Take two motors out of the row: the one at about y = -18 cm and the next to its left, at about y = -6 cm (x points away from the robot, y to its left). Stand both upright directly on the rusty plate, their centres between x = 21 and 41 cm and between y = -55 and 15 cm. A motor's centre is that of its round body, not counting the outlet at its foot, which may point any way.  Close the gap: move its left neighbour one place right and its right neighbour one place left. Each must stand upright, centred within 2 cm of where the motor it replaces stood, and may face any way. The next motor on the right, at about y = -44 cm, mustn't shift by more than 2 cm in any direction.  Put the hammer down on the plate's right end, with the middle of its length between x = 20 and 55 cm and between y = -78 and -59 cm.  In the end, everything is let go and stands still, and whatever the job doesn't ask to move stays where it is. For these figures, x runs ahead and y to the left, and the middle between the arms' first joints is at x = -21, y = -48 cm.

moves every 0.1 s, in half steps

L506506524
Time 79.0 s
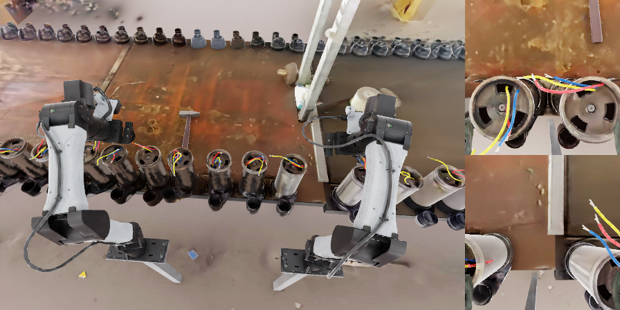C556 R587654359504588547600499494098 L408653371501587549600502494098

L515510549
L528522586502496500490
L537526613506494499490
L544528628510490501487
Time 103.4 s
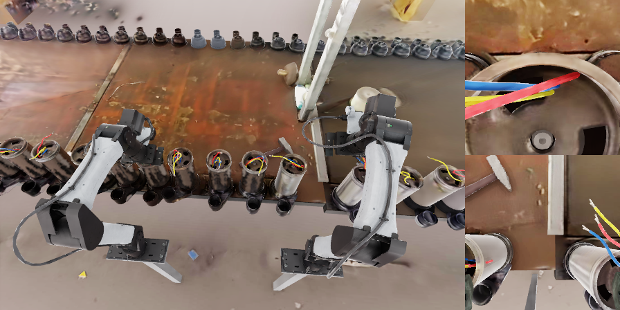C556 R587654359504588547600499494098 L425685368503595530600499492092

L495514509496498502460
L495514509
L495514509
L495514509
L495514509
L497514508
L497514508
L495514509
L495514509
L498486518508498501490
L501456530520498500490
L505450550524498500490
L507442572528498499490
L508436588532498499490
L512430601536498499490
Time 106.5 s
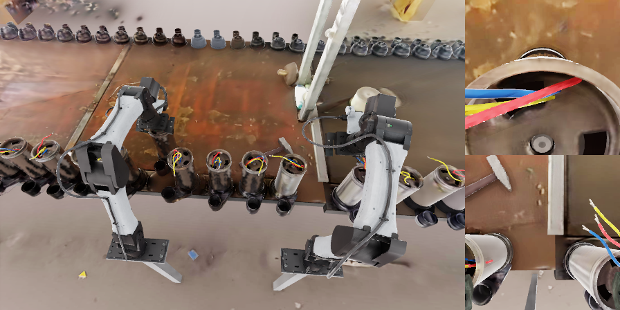C556 R587654359504588547600499494098 L429685403502597525600500492092

L530416608542500494490
L532416605542500494490
L531420599544500494490
L531420590542500494490
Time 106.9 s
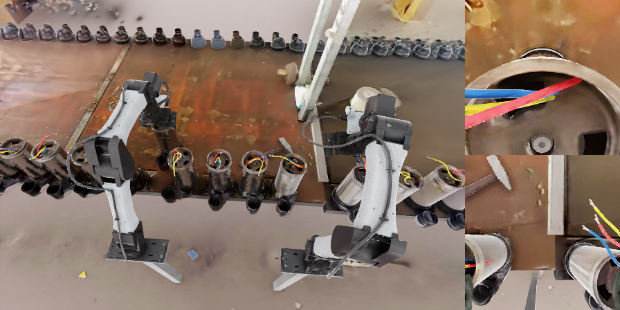C556 R587654359504588547600499494098 L430685409502597525600500492092

L535414589544500494490
L533414589542500494490
L530418586544498494490
L530420580544500494490
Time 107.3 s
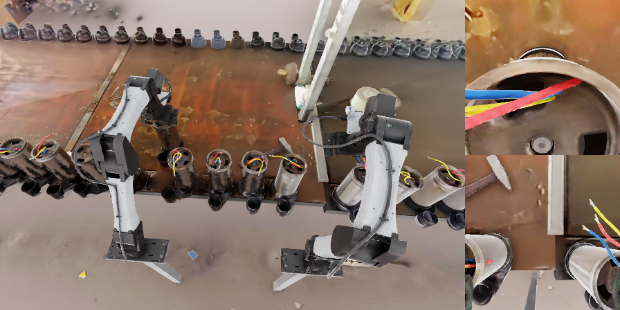C556 R587654359504588547600499494098 L431685414501597525600501492092

L529422576542500494490
L529420576542500494490
L527420572542500494490
L526420566544500494490
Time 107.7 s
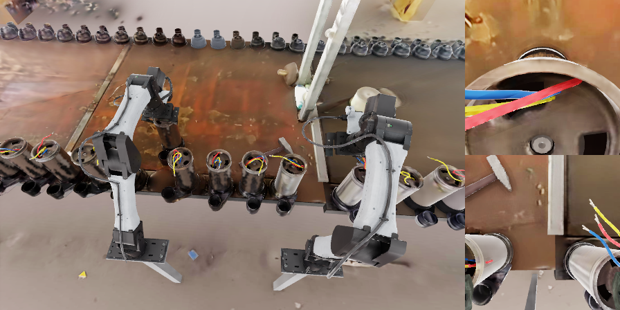C556 R587654359504588547600499494098 L432685416501597525600501492092

L526420560542500494490
L526418560542500494490
L526414560542498494490
L526412560542500494490
L500500500500500500490
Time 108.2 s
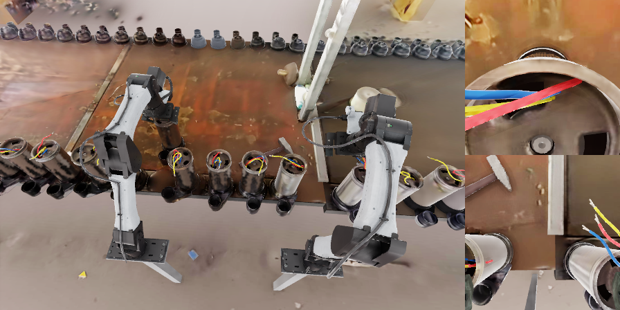C556 R587654359504588547600499494098 L432685416501597525600501492092

L500500500
hold
L506496501
L506496501
L506496501
L506496501
L504496502
L502496502
L502496502
L502498502
L502498502
L502496502
L502496502
hold
L502496502
L502496502
L502496502
hold
L502498502
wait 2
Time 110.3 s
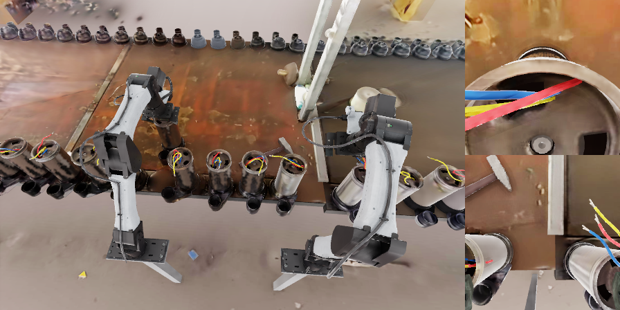C556 R587654359504588547600499494098 L432685416501597525600501492092

hold
hold
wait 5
L500498502500500500514
L500498502500500500508
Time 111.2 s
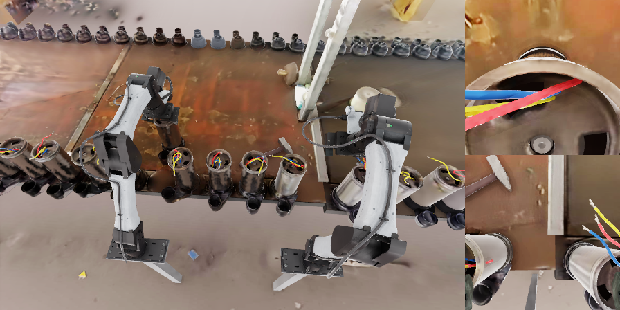C556 R587654359504588547600499494098 L432685417501597525600501492095

L500498502500500500507
hold
L499500492
L499500492
L498478484500500500500
L498458478504500500500
L497424464512500499500
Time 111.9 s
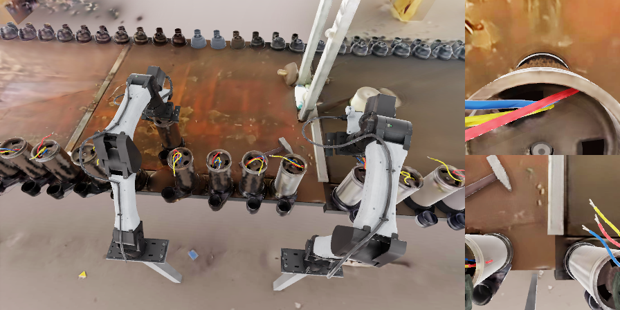C556 R587654359504588547600499494098 L432685418502596527600501492098

L495390450518500498500
L475374426520494498500
L455382410516486498500
L426424396502474500500
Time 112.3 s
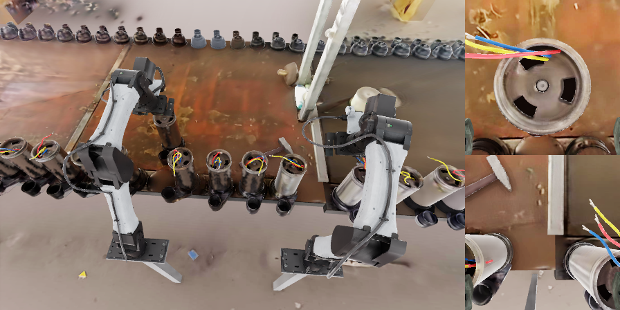C556 R587654359504588547600499494098 L430666409503591540600499493098

L404462395492466501500
L389492390486458499500
L393502386484456500500
L406500378486456499500
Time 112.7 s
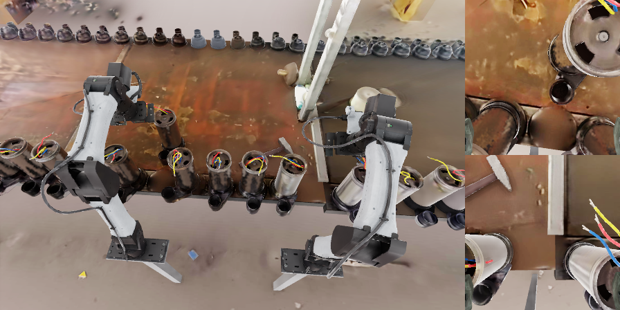C556 R587654359504588547600499494098 L416663396497593537599499510098

L416496375488456499500
L422508373490458499500
L424520373488460499500
L435532388490470499500
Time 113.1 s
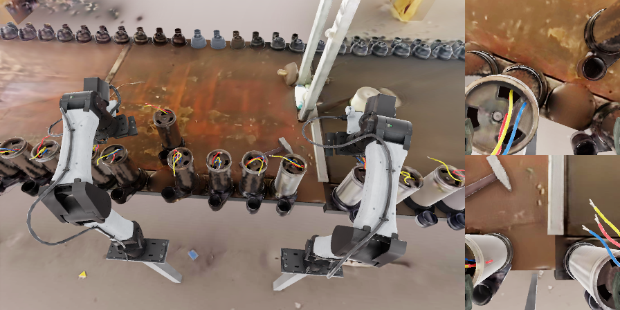C556 R587654359504588547600499494098 L403664378491594533595499531098

L445538407492480501500
L460536433496490500500
L470528457
L484512481
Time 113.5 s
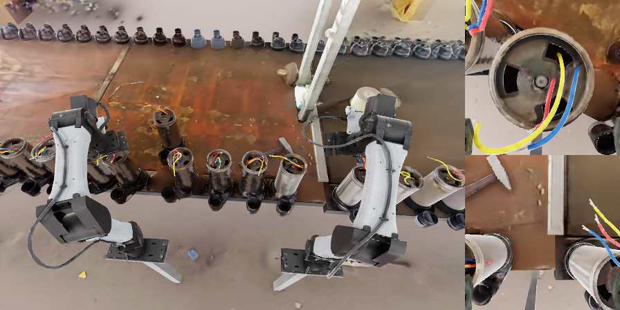C556 R587654359504588547600499494098 L395671365487595528591501541098

L493502493
L498496498
L500496496
L499498494
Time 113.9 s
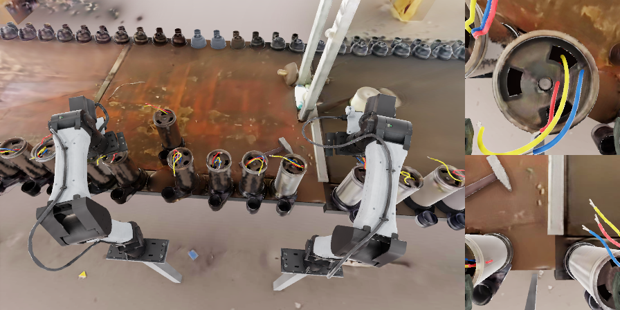C556 R587654359504588547600499494098 L395671365486595529592501540098

L499498492
L499498492
L501498492
L501498492
L501498492
L499498492
L501498492
L501498492
L501498492
L501498492
L501498494
L501500494
L501498494
L501500494
L503500494
L501498494
L501500494
L501500494
L503500494
L501500494
L502522496498500496500
L502544500495500494500
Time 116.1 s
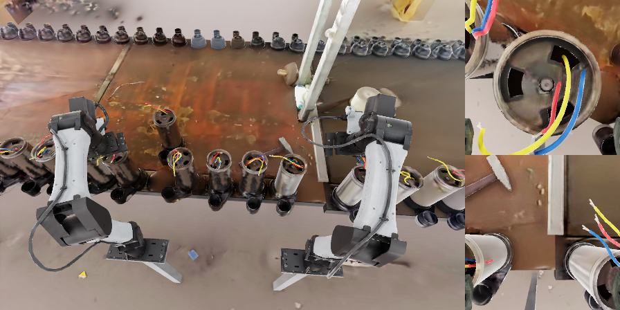C556 R587654359504588547600499494098 L394671365486595529592501540098

L501560508495500494500
L498556516
L496538520
L494530525
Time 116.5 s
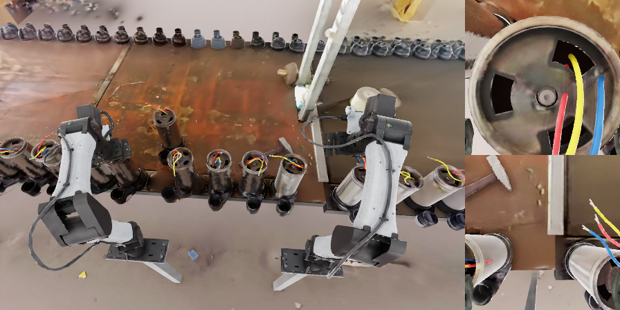C556 R587654359504588547600499494098 L394681366487596526592501539098

L492526527
L492530523
L494530521
L494530517495498494500
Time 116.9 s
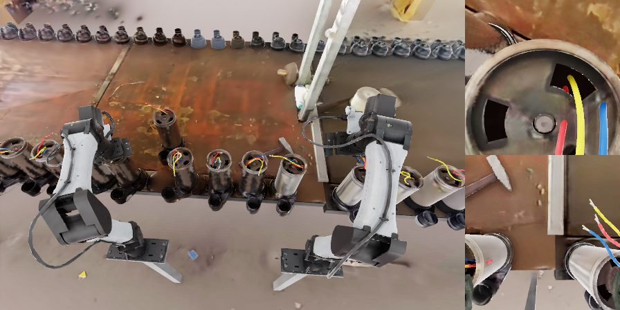C556 R587654359504588547600499494098 L393683369487595529592501540098

L493526515495498494500
L493526515495498494500
L495528513495500494500
L497526510495500494500
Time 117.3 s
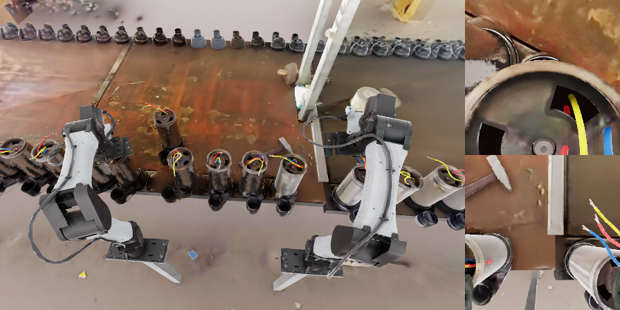C556 R587654359504588547600499494098 L393685371487595529592501540098

L497524506495500494500
L498518504496500496500
L498518500496500496500
L500518500494500497500
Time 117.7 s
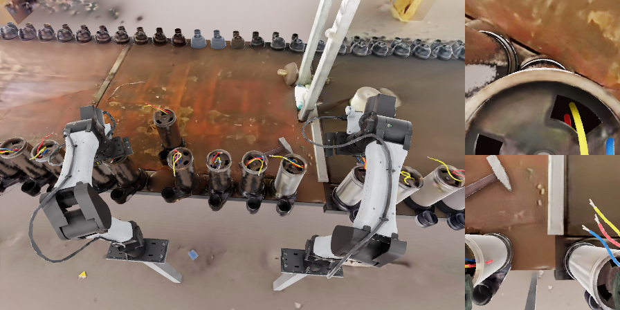C556 R587654359504588547600499494098 L392686372487595529592500540098

L500516498493500495460
L500514498494500497460
L500514498494500497460
L498514498494500497460
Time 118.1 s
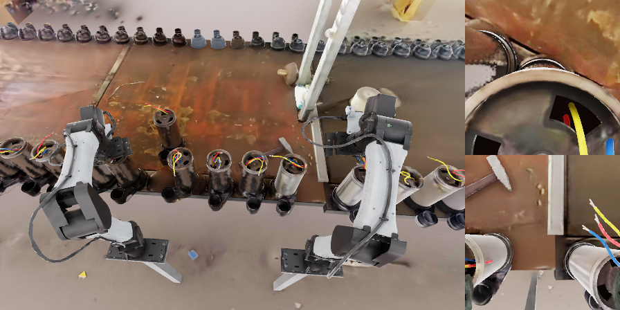C556 R587654359504588547600499494098 L392686372487595529592500540092

L498514498494500497460
L498514498494500497490
L500514498494500497490
L498514498494500497490
L498514498494500497490
L500514498494500497490
L500514498494500497490
L500514498494500497490
L498514498494500497490
L498514498494500497490
L495484513506500501490
L489452527518500504490
L492446547522500504490
L494438567526500504490
L496432581528502503490
L497426595533500505490
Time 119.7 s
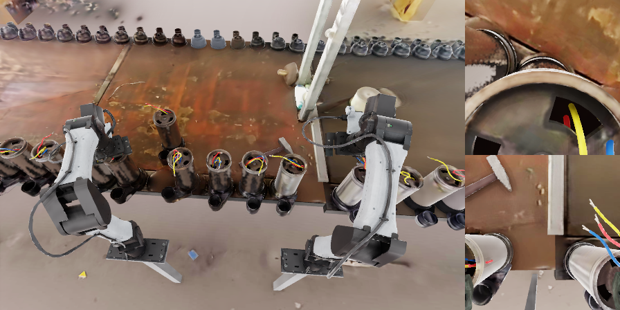C556 R587654359504588547600499494098 L392686373488596526592501540093

L498424611537500507490
L504422624541500506490
L505418640545502506490
L504418628547502506490
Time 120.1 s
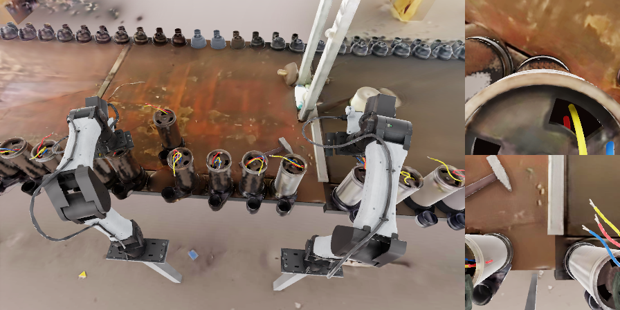C556 R587654359504588547600499494098 L393686378488597522592502540093

L505414634547502506490
L507412640549500505490
L506414624547500508490
L506412630549500507490
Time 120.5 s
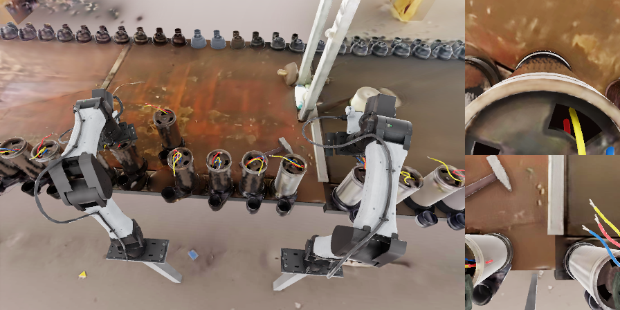C556 R587654359504588547600499494098 L394686388489597522592502540093

L507410634549500507490
L505412622547500508490
L506412632549500507490
L509410638549500505490
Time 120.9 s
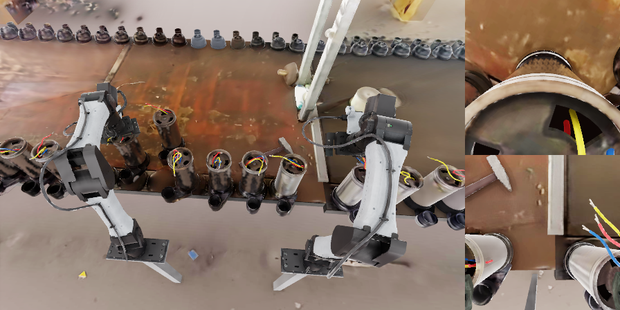C556 R587654359504588547600499494098 L395686395489597520592502540093

L508406624549500505490
L508406632551500507490
L506408610551500507490
L509412618549500505490
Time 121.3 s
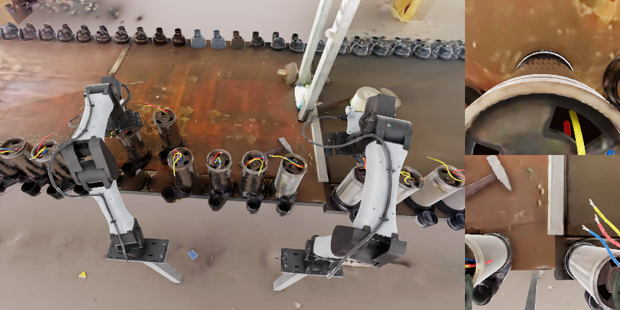C556 R587654359504588547600499494098 L395686403489597520592502540092

L509414622549500505490
L511410621549500505490
L509414622549500505490
L511418613549500505490
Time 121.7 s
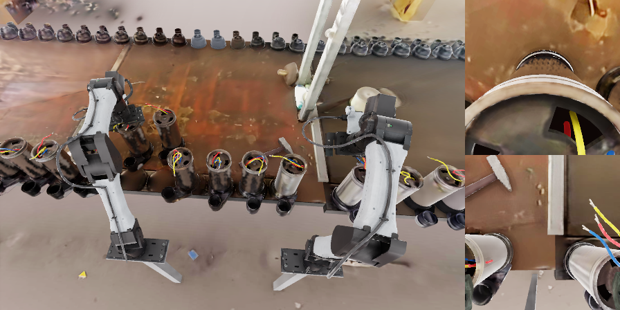C556 R587654359504588547600499494098 L396686410488597520592503540092

L512418605547500506490
L511416597547500506490
L511420593547500506490
L513412595549500505490
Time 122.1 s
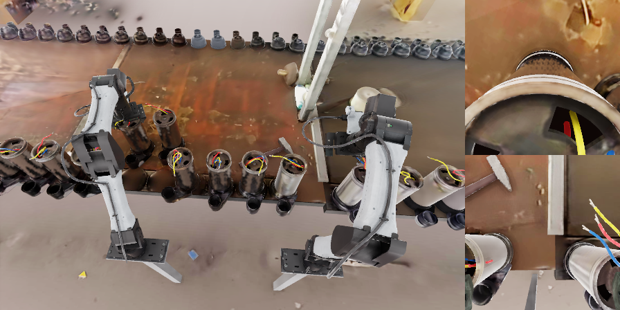C556 R587654359504588547600499494098 L396686414488597520592503540092

L511410597547500506490
L511412597549500505490
L510410589549500505490
L511412577547500504490
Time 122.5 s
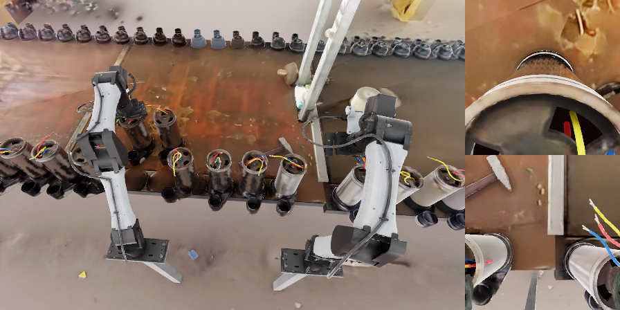C556 R587654359504588547600499494098 L396686418488597521592503540092

L511412571547500504490
L510412567547500504490
L510410565547502506490
L508406566547502506490
L508404566547500506490
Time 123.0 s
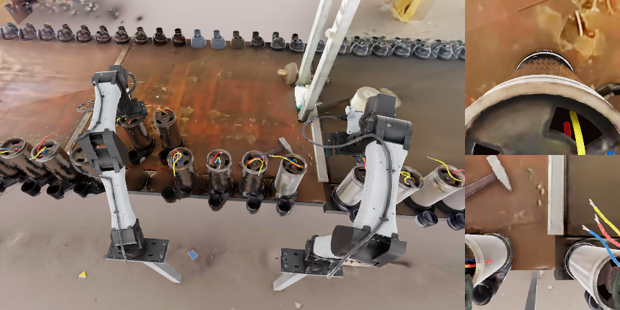C556 R587654359504588547600499494098 L396686418488597521592503540092

L500500500500500500490
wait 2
L502496502
L502496502
L502496502
L502496502
L502496502
L502496502
L504496504
L502496502
L502496502
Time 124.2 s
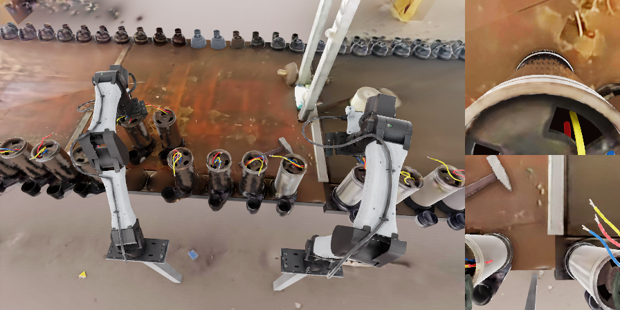C556 R587654359504588547600499494098 L396686419488597521592503540092

L502496502502500500514
L502496502502500500507
L502496502502500500507
hold
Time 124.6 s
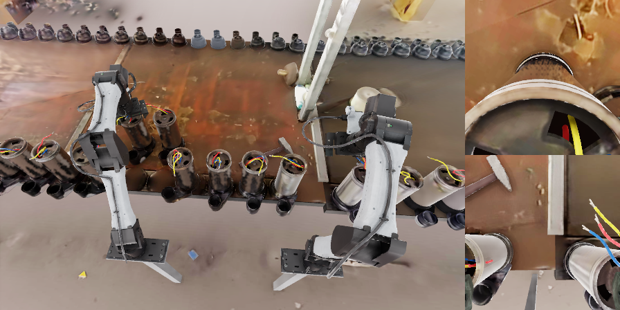C556 R587654359504588547600499494098 L396686419488597522592502540098

L502498498
L502498496
L503476492504500502500
L507454485510500503500
L512416475519500506500
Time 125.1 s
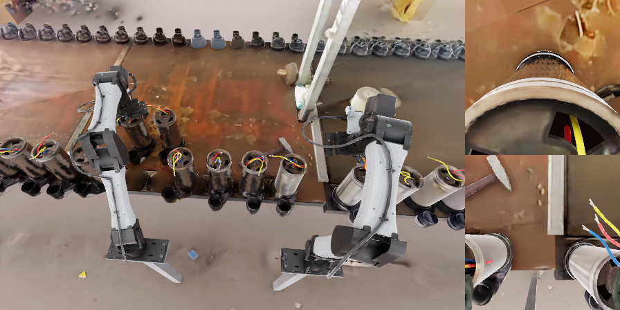C556 R587654359504588547600499494098 L396686418488597521592503540098

L515380464529500509500
L499360448533502511500
L479364430531502511500
L446404417517502510500
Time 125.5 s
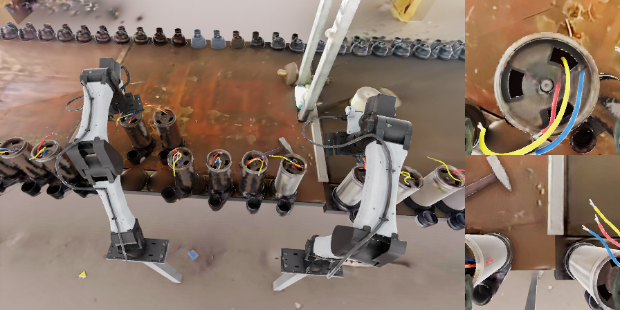C556 R587654359504588547600499494098 L398671411487594533592500539098

L419444411505502508500
L407476404496504504500
L414490400492508501500
L434486392494514497500
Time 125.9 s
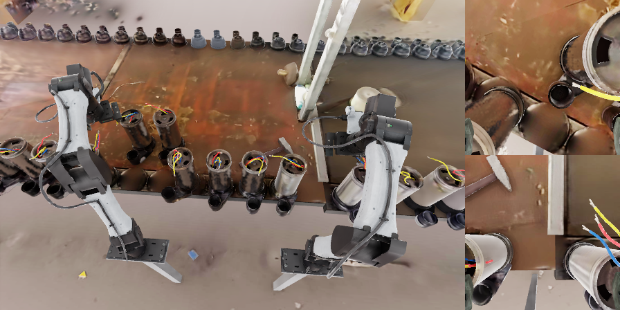C556 R587654359504588547600499494098 L381666394484594530591503541098

L447478388498516496500
L459486381498516496500
L466498379497518494500
L474514394497516494500
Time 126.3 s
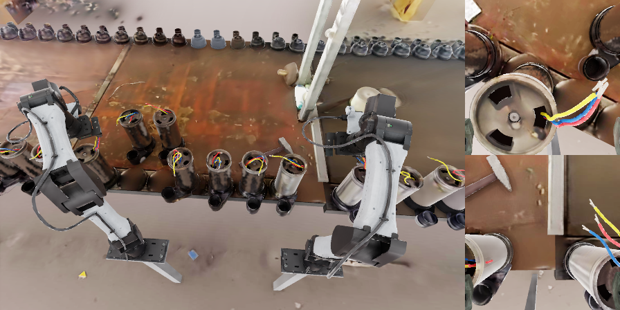C556 R587654359504588547600499494098 L372666378486595529592502540098

L478522414502516496500
L487522445504514498500
L491514469508514501500
L495498490510512503500
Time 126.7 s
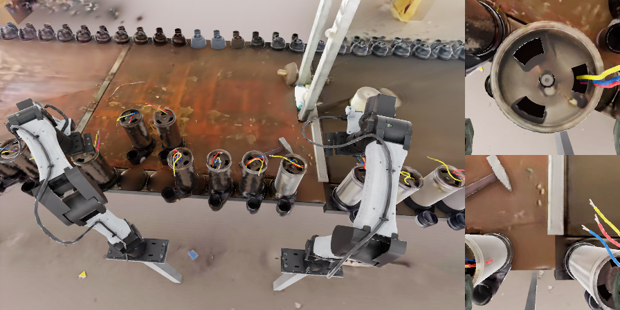C556 R587654359504588547600499494098 L367673365490596526593500536098

L500488500510508503500
L502482504508506503500
L504482502508504503500
L506484499506502501500
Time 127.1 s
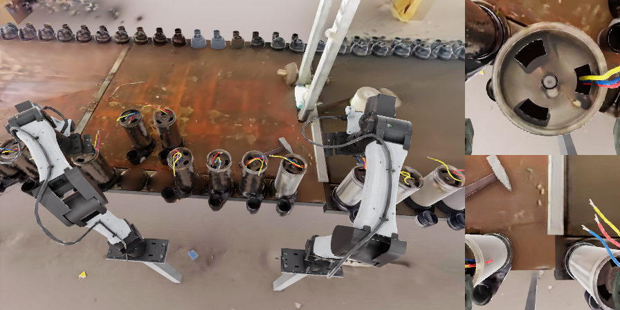C556 R587654359504588547600499494098 L367673365490596527594500534098

L506484499506502501500
L506484499506502501500
L506484499506502501500
L506484499506502501500
L506484499506502501500
L506484499506502501500
L506486499506502501500
L504490500
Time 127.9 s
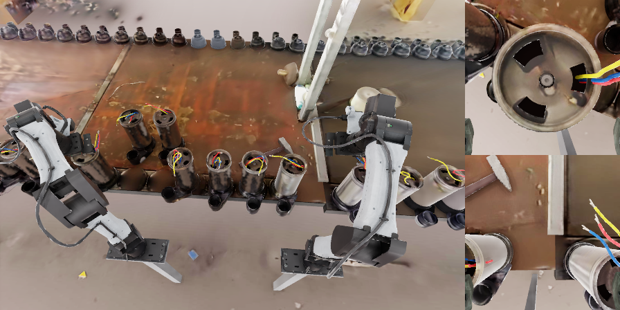C556 R587654359504588547600499494098 L368671365490595529594500533098

L502494500
hold
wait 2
L499524506
L497548510498500498500
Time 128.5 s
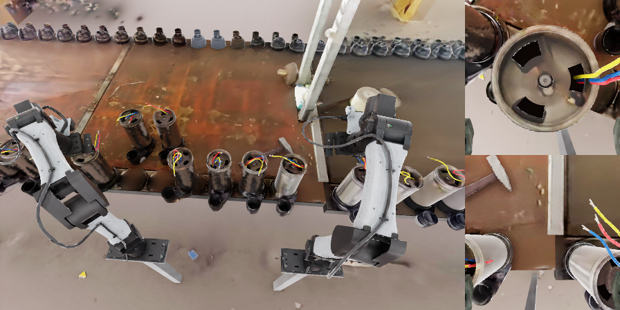C556 R587654359504588547600499494098 L368673365490595530594500533098

L496566518
L492562527498498498500
L489544527
L489538531
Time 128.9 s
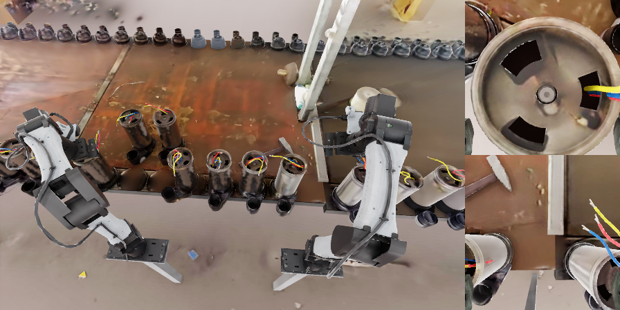C556 R587654359504588547600499494098 L367680366491595529594499533098

L491540529
L492546527
L492544525494498497500
L492542523494498497500
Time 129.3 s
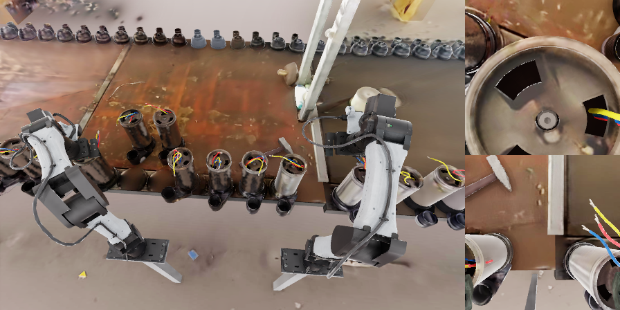C556 R587654359504588547600499494098 L366683369490595531595500533098

L494540521494498497500
L494540519494496499500
L494540517494496499500
L494540517494496497500
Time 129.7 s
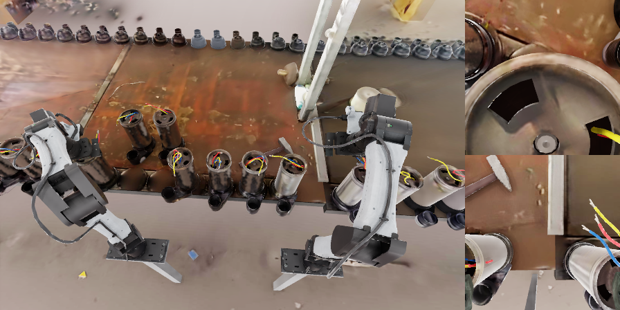C556 R587654359504588547600499494098 L366685371490594532595500532098

L493536513492496497500
L495532511492496497500
L497530506492496497500
L497526506492496499500
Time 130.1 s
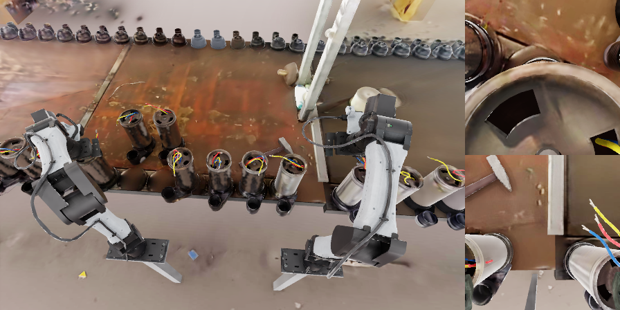C556 R587654359504588547600499494098 L365686372490594531595499533098

L499526506492498499460
L499526506492498499460
L494526503492496499460
L494526503492496499460
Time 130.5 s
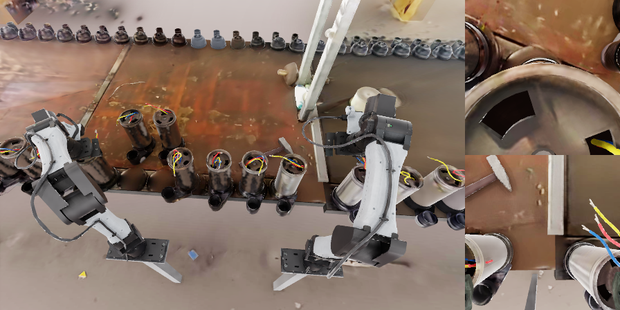C556 R587654359504588547600499494098 L366686372491594532595498532093

L492526503492496499460
L494526503492496499490
L494526503492496499490
L494526503492496499490
L494526503492496499490
L494526503492496499490
L494524503492496499490
L494524505492496499490
L494524505492496499490
L491496511500498504490
L488464517507500509490
L519468514506498501490
L549468511504494496490
L549466509503494494490
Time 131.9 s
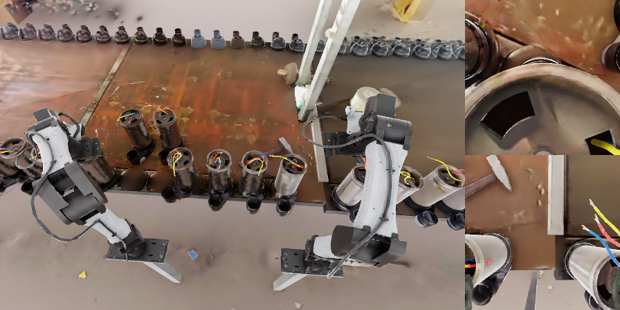C556 R587654359504588547600499494098 L366686372490595531594499534093

L569464506503494492490
L587462502505492487490
L597458501507492487490
L602454498509490487490
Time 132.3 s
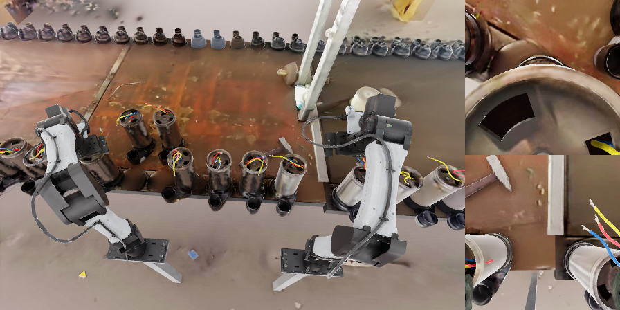C556 R587654359504588547600499494098 L371686374487595527591500542093

L602456494509490489490
L596456491509486491490
L589458488511482491490
L581458486511482491490
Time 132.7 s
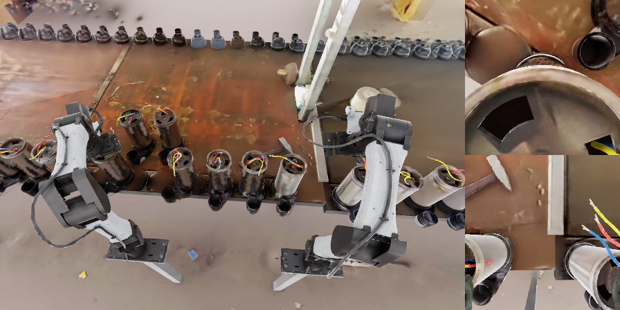C556 R587654359504588547600499494098 L383686374486596525588500548093

L565456486513486491490
L559454486513488491490
L555452487513488493490
L555450487513490493490
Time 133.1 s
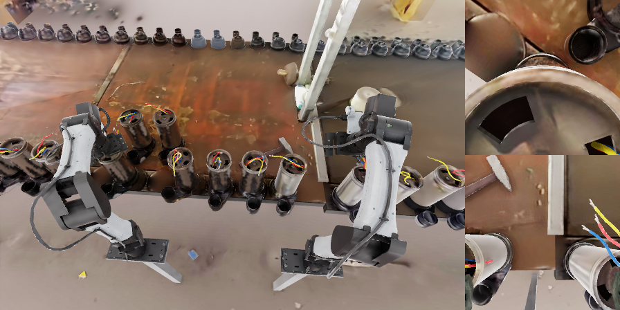C556 R587654359504588547600499494098 L388686373485596523584500555093

L553446487513494493490
L547442488513496493490
L543444490513496493490
L543442490516496495490
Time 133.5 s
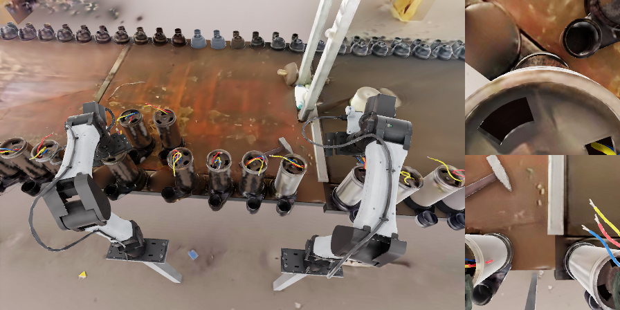C556 R587654359504588547600499494098 L391686373485596522581500558093

L544440494516496495490
L540442494516498495490
L534438495518500494490
L526438496518502496490
